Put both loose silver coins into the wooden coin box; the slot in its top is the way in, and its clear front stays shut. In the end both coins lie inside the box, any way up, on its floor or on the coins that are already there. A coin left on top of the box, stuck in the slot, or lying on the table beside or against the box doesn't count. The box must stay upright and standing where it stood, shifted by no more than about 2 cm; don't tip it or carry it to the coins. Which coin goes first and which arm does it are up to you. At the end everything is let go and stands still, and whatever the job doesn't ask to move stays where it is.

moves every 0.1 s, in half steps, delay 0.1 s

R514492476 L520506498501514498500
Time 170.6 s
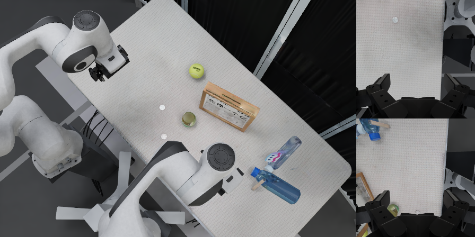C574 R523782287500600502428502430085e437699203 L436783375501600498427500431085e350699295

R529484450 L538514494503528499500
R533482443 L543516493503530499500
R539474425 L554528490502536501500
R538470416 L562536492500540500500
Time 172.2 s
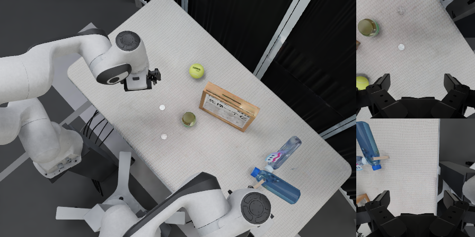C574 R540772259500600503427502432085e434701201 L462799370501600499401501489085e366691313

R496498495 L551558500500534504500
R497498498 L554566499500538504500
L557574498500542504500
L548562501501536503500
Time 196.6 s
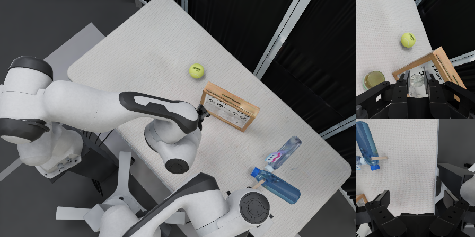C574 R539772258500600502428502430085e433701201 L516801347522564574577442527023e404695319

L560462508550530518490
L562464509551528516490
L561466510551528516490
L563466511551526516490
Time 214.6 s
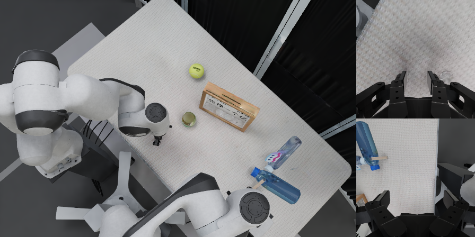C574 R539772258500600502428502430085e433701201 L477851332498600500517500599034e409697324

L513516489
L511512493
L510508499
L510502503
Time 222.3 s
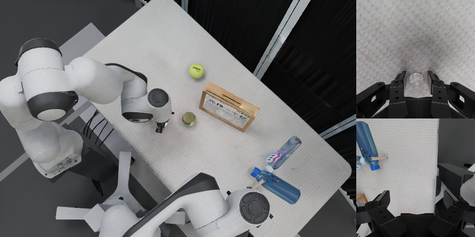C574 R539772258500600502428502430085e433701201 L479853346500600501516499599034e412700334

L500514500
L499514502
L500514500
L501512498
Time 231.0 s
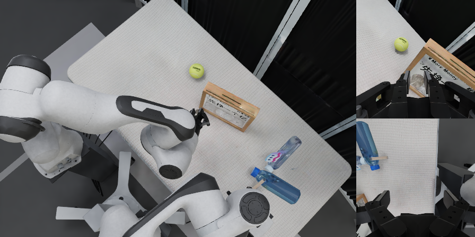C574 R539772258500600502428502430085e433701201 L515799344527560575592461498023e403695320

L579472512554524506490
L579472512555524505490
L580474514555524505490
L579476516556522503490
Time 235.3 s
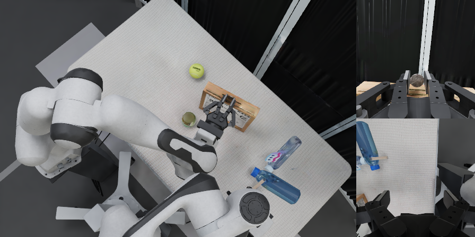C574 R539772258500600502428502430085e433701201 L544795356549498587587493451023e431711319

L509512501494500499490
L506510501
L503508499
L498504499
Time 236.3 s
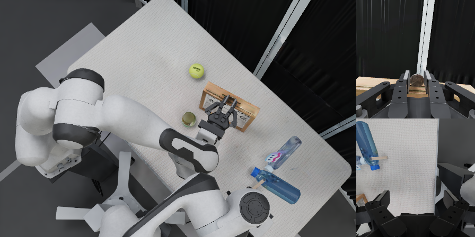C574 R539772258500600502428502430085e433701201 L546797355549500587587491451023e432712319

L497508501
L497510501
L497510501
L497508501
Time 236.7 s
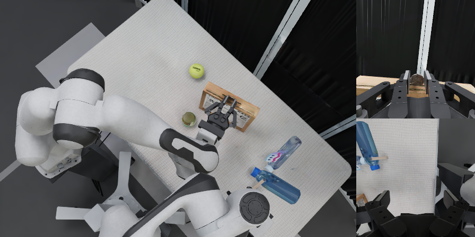C574 R539772258500600502428502430085e433701201 L545797355549500587587491451023e432712319

L497506501
hold
hold
hold
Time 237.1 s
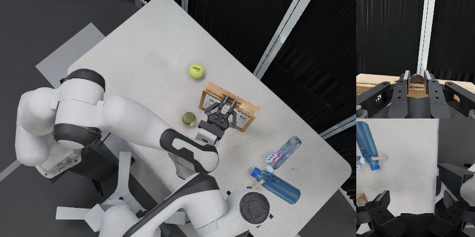C574 R539772258500600502428502430085e433701201 L545798355549501587587491451023e432712319

hold
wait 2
L500498500501500498520
L500498500501500498520
L500498500503500499520
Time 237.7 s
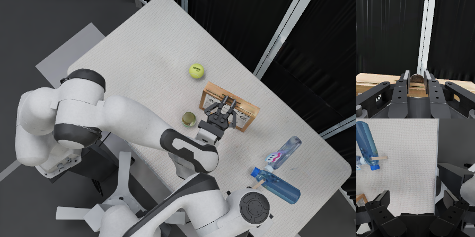C574 R539772258500600502428502430085e433701201 L545799355549501587587491451027e432713319

L500498500502500501511
hold
hold
hold
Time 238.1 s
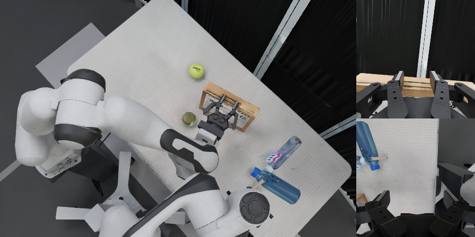C574 R539772258500600502428502430085e433701201 L545799355549500587587491451042e432713319

hold
hold
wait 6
L494482487500500500506
L486464476500500500506
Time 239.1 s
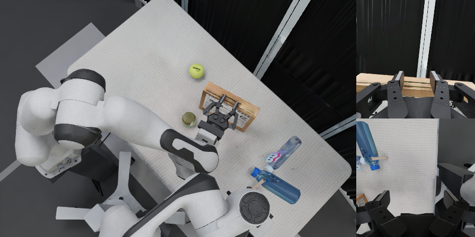C574 R539772258500600502428502430085e433701201 L545798355549500587587491451043e432712319

L478456459500500500505
L469452450
L463454448
L462466462
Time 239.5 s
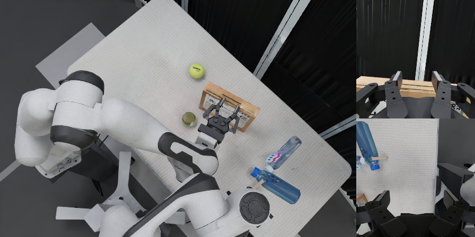C574 R539772258500600502428502430085e433701201 L545795350549500587587491452048e431711317

L461472472
L461480479
L464484486
L466486487
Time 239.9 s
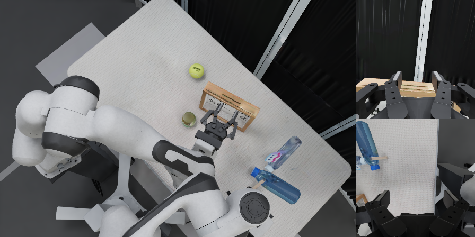C574 R539772258500600502428502430085e433701201 L543791345549499587587491451048e428709312

L469488486
L469490486
L469490486
L469490489
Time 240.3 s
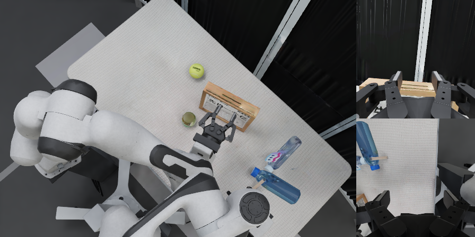C574 R539772258500600502428502430085e433701201 L541790342549498587587491451048e426708309

L474490494e470480485
L475492499e472482488
L478496501
L480500502494502503500
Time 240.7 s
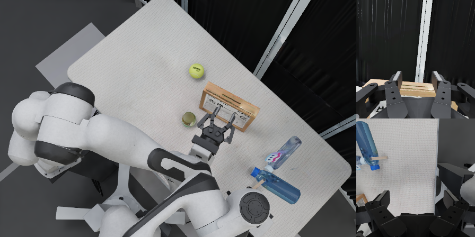C574 R539772258500600502428502430085e433701201 L540789341548497588587491452048e425708307

L482502503494502503500
L482502503494502503500
L485500503494502503500
L487498502
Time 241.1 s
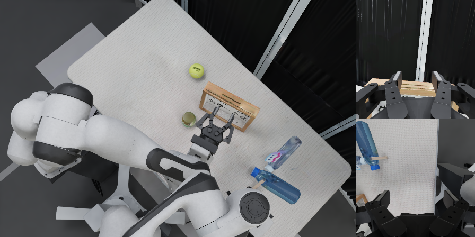C574 R539772258500600502428502430085e433701201 L539789341549499587587492452048e424707307

L493498500
L497498498
hold
L504504498
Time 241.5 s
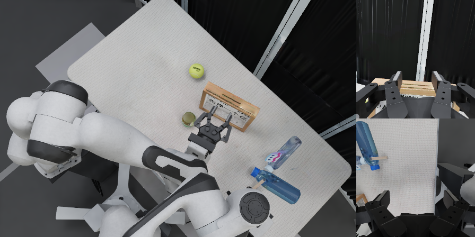C574 R539772258500600502428502430085e433701201 L537788341549501587587491451048e421705307

L505504499
L504504500
L506504501
L506504501
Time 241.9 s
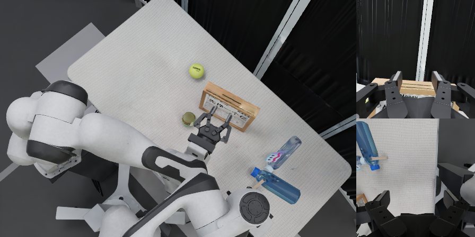C574 R539772258500600502428502430085e433701201 L537788341549501587587491451048e421705307

L504504500
L505504499
L505504499
L505504499
L505502499
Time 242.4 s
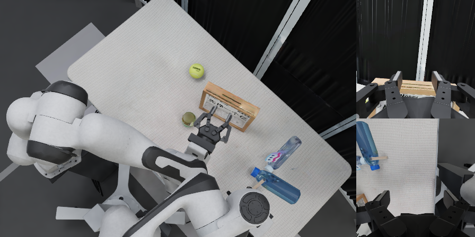C574 R539772258500600502428502430085e433701201 L537789341549500587587492451048e421705307

L504500500
L504500500
L504498500
hold
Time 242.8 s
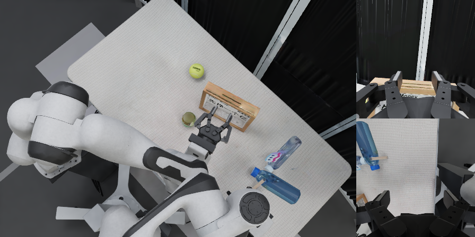C574 R539772258500600502428502430085e433701201 L537789341549500587587492451048e422705307

done
